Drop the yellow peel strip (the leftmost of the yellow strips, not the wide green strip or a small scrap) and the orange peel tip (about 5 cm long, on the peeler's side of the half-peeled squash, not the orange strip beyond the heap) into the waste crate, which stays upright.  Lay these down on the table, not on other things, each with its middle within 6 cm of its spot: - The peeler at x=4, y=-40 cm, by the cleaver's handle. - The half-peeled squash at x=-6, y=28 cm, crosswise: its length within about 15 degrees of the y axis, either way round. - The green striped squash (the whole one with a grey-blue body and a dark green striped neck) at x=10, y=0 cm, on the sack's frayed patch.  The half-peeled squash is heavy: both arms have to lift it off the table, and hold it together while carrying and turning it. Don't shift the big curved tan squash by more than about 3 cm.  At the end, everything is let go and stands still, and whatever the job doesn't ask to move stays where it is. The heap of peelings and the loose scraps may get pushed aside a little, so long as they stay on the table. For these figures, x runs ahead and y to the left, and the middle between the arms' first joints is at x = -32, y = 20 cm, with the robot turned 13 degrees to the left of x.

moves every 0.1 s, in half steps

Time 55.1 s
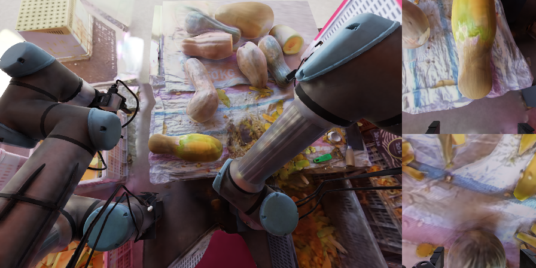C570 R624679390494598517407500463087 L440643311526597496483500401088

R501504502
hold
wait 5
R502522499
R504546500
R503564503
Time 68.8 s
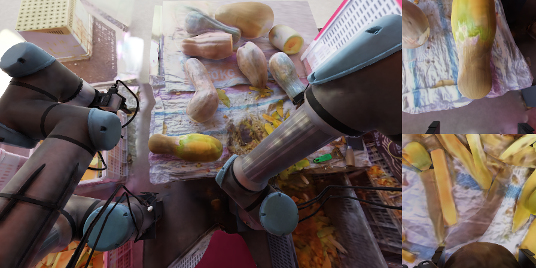C570 R632686360498600504405500469084 L440643310526597496483500401088

R458502390497534499490
R444504393500538500460
R430506395500542500460
R418506403500546500460
R500500500500500500460
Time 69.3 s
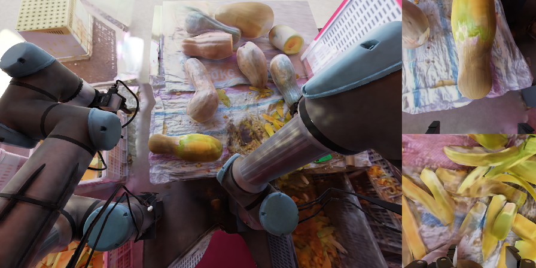C570 R624686346500600505401500488057 L440643310526597496483500401088

R500500500500500500460
R515500515500492500460
R508504508500494500460
R503504501498498501465
R499506498498500501479
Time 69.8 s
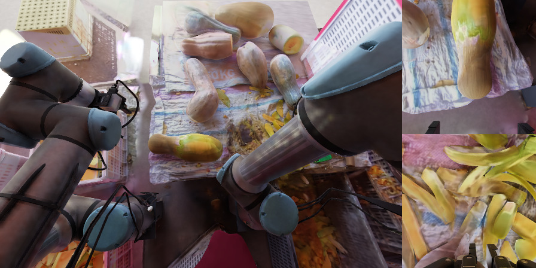C570 R625685347500600505401501486014 L440643310526597496483500401088

R499506498498500501484
R498506496498500501489
R498506496
R498504496
hold
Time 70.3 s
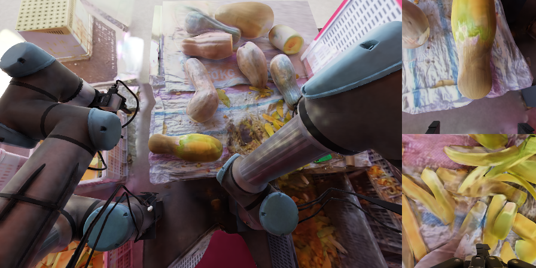C570 R625686346500600504401500486000 L440643310526597496483500401088

hold
hold
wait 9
R503488503504498500530
R504478505508496503530
R505470507512494503540
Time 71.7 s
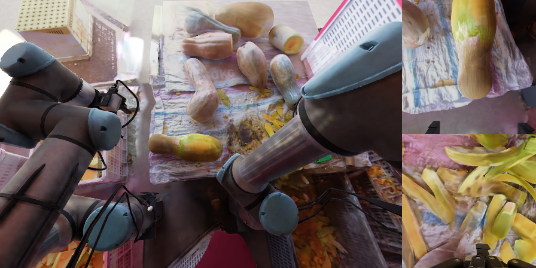C570 R625685347500600506401500486006 L440643310526597496483500401088

R506466508515492504540
R511470515517490504540
R516474521517490504540
R520482526519490503540
R523488532519490503540
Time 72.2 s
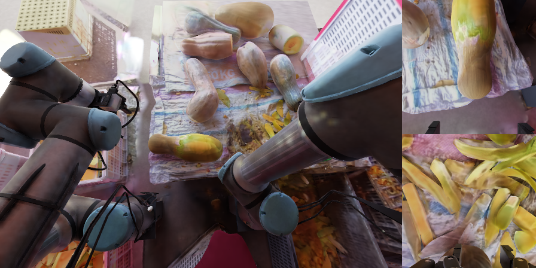C570 R627681349497599514402500481056 L440643310526597496483500401088

R526492534519490503539
R526496534517490504525
R520500526512492503514
R514502518508494503508
R509502511
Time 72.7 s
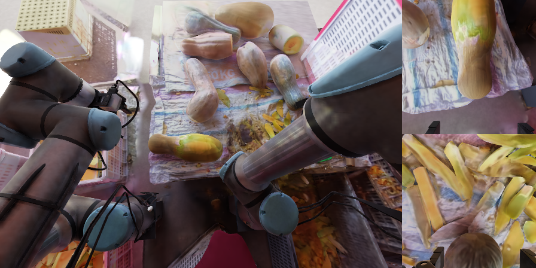C570 R630680353495597522403500476088 L440643310526597496483500401087

R505502507
R503502503
hold
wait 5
R505522502500498500500
R510544507500494500500
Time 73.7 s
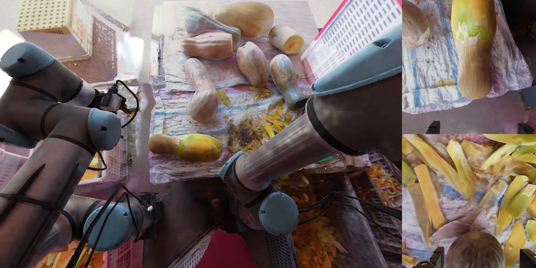C570 R630681354494597522403499475087 L440643310526597496483500401087

R511560510
R508568514
R505572515
R500572515
R495562519
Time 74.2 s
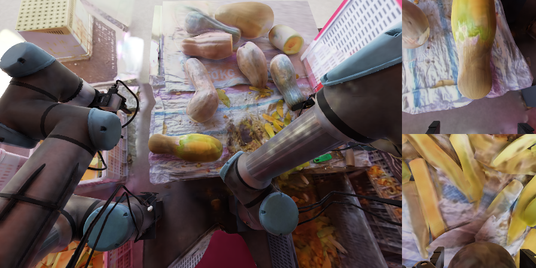C570 R632691356493597522404500473087 L440643310526597496483500401087

R494554520
R492536521
R492520521
R493506523
R493498523
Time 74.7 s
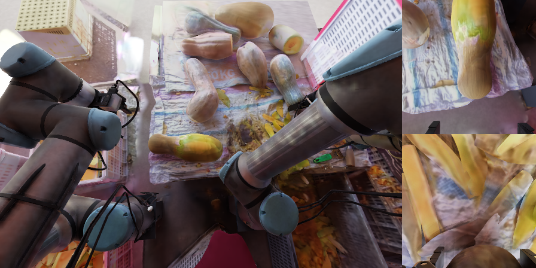C570 R631696359493597522404499473087 L440643310526597496483500401087

R495496519
R498496514
R497496508
R498496505
R499496503501500497460
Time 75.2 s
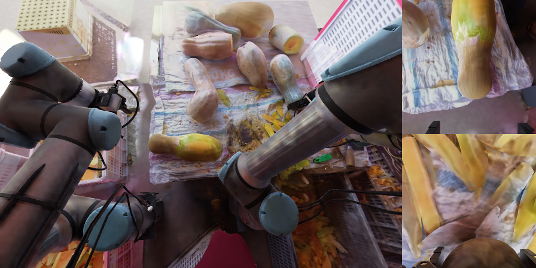C570 R630696360493597522404499473087 L440643310526597496483500401087

R499496503501500497460
R499496503501500497460
R499494503
R499494503
R499494503
R499496503
R499496503
R499496503
R499496503
R499496503
R499496503
R499492503498500501490
R499488503497500499490
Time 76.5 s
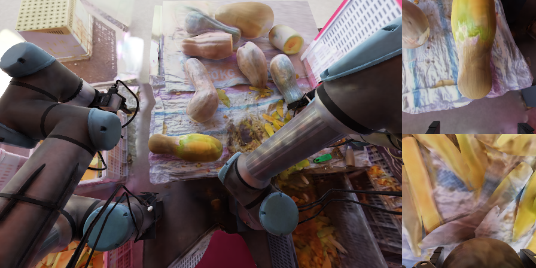C570 R630695360494597522404500473087 L440643310526597496483500401087

R498482501493500499490
R497476497490502498490
R490472487488506497490
R485470476488510497490
R478470466486512498490
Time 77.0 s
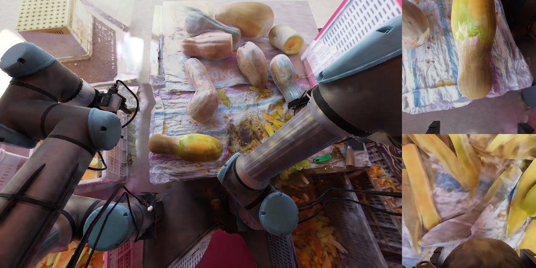C570 R629692359495598517403500475087 L440643310526597496483500401087

R475470458486516498490
R474472455488516497490
R470474452488518499490
R470478452490518498490
R469482450493518499490
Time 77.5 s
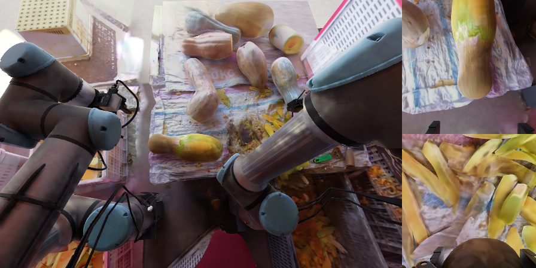C570 R625688353497599511401499484087 L440643310526597496483500401087

R468488453495518498490
R468492453497516499490
R473494459497514499490
R478496466499512498490
R485498476500508500490
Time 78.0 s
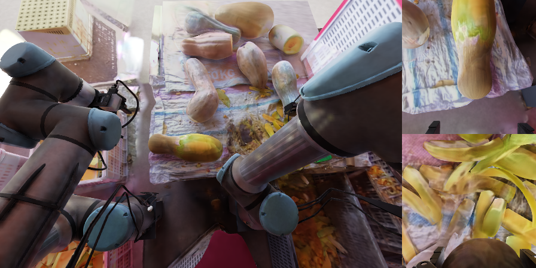C570 R621687346499600509400499492087 L440643310526597496483500401087

R493498484500506500490
R496498491
R499498494
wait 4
R497498493499504498490
R491498489
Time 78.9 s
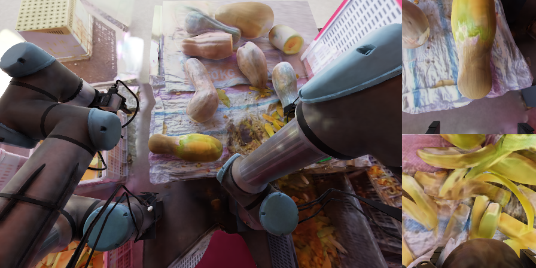C570 R620687345499600509400499494087 L440643310526597496483500401087

R482498479499510498490
R475498472500512500490
R465498465500518500490
R455498458500522500490
R448498455500526500490
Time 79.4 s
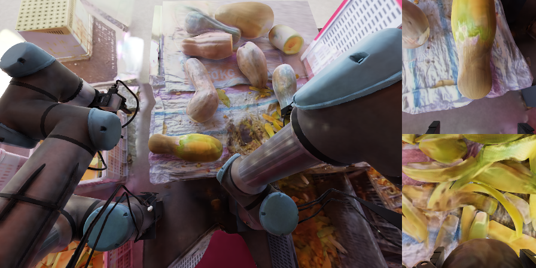C570 R616687341499600509400499501087 L440643310526597496483500401087

R441498456500528500490
R433500457500530500490
R428500460500532500490
R421500465500534500490
R416500469500536500490
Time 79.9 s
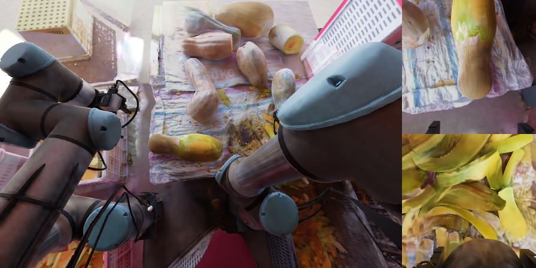C570 R605687335501600509402499518087 L440643310526597496483500401087

R414498472499538498490
R412498478499538498490
R411498480499538498490
R410500485500538500490
R411500487500538500490
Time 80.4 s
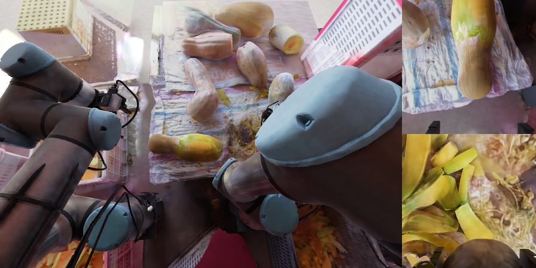C570 R592687331503600509407499537087 L440643310526597496483500401087

R410500489500538500490
R415500490500534500490
R420500492500532500490
R429500492500528500490
R438500492500524500490
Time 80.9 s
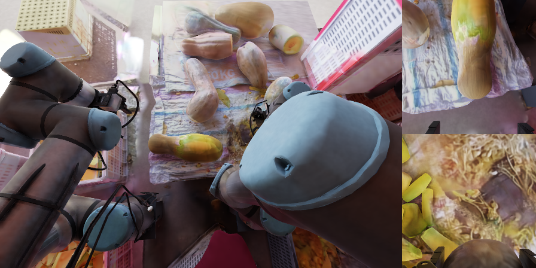C570 R580687330504600508415499553087 L440643310526597496483500401087

R449500494500520500490
R458500494500516500490
R472500495500510500490
R481500497500506500490
R490500498
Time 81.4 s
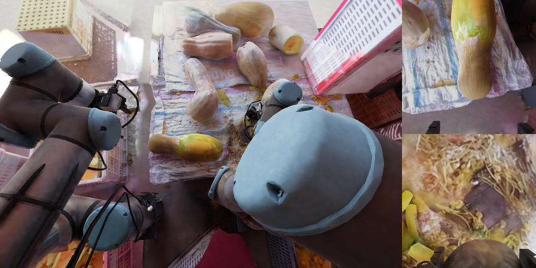C570 R574687330505600508419499559087 L440643310526597496483500401087

R495500498
R497500497
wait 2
R492500497500502500490
R485500496500504500490
R472500495500508500490
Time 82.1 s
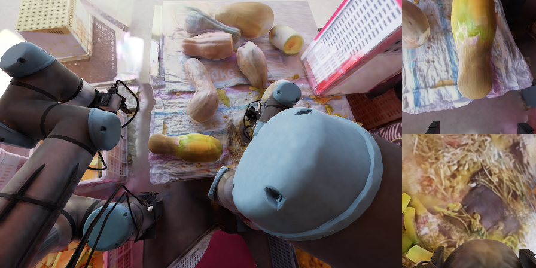C570 R573687329505600508420499560087 L440643310526597496483500401087

R462500493500512500490
R452500490500514500490
R447500488500516500490
R445500485500516500490
R444500483500514500490
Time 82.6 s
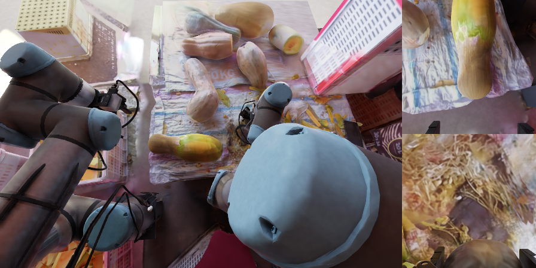C570 R566687328505600507425499566086 L440643310526597496483500401087

R447500479500512500490
R448500477500510500490
R452500475500508500490
R454500474500508500490
R457502471
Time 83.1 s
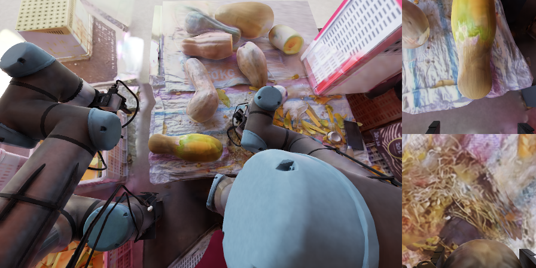C570 R559687325506600507428499570086 L440643310526597496483500401087

R458504470501504497490
R461510465503502497490
R461516465506500493490
R463522461508500492490
R463524461509498490490
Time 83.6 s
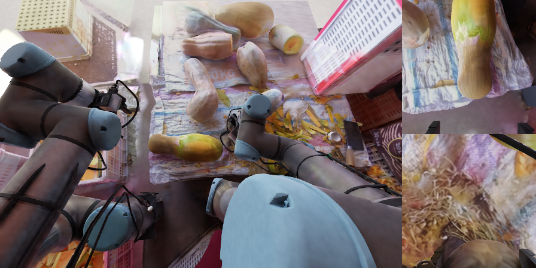C570 R553689320508599509429499570086 L440643310526597496483500401087

R464528459509498490490
R466530458509498490490
R471526463509498492490
R475524467508498492490
R483516477507498495490
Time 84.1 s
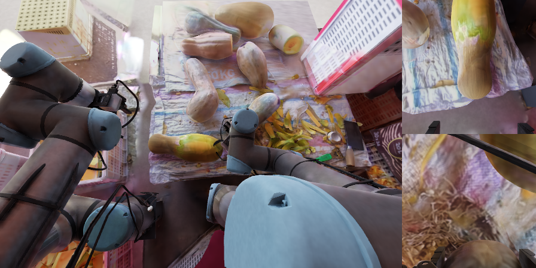C570 R548693314513598514428500570086 L440643310526597496483500401087

R488510483
R493506490
R498504495
R498502496
hold
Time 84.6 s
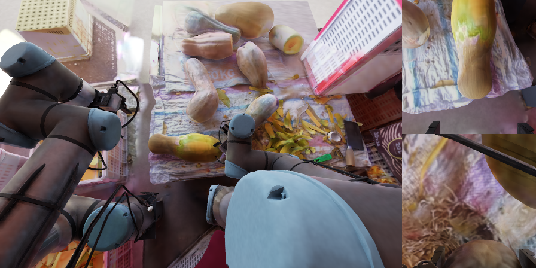C570 R547694313514598515428499569086 L440643310526597496483500401087

hold
hold
R499502498500500500514
hold
R497502497
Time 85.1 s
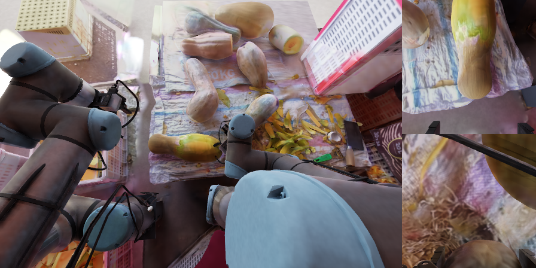C570 R547694313514598515428499569086 L440643310526597496483500401087

R495502493
R492500492
R492498491
R492478492
R494462492
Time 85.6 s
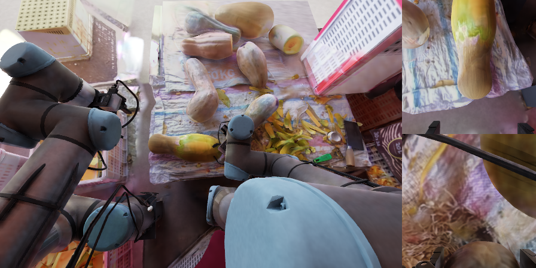C570 R546693312514598515428499569088 L440643310526597496483500401087

R496436495
R500416500
R504386509
R509362516
R515340524
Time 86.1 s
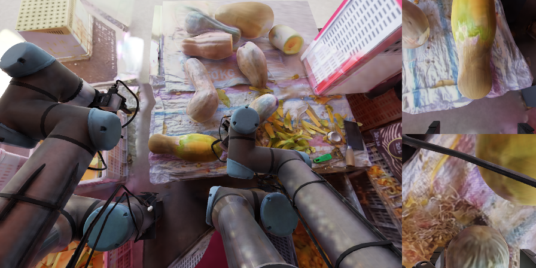C570 R546679313514598515428499569088 L440643310526597496483500401087

R517322528
R517330528
R516340526
R513372519
R511400515
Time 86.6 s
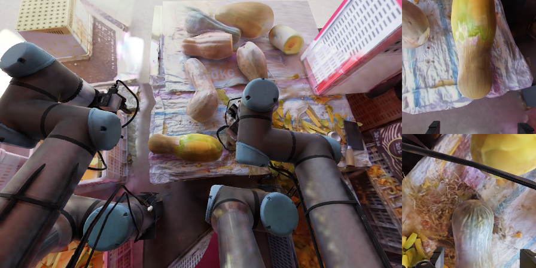C570 R548656317514598515428499569088 L440643310526597496483500401087

R507434510
R505460507
R503480503
R501490502
R501496502
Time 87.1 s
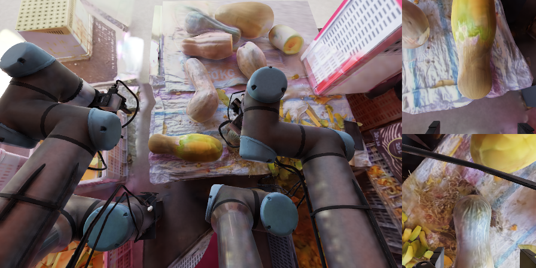C570 R549649318514598515428499569088 L440643310526597496483500401087

hold
hold
hold
hold
hold
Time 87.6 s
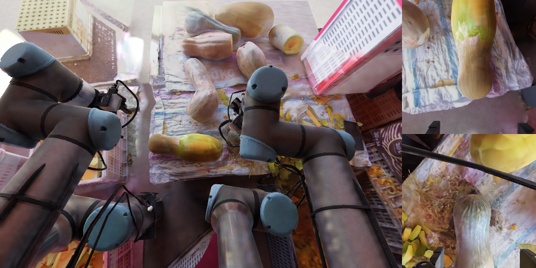C570 R549649318514598515428499569088 L440643310526597496483500401087

hold
hold
hold
hold
hold
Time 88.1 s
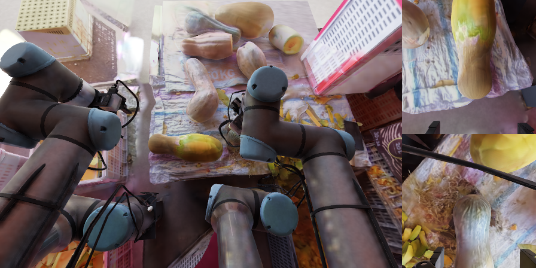C570 R549649318514598515428499569088 L440643310526597496483500401087

hold
hold
hold
hold
hold
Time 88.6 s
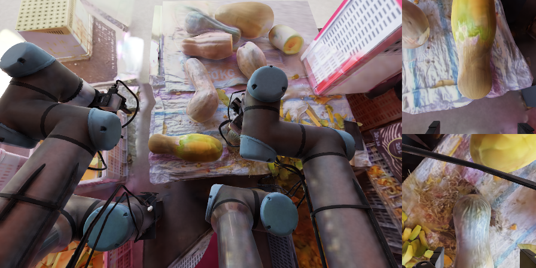C570 R549649318514598515428499569088 L440643310526597496483500401087

done
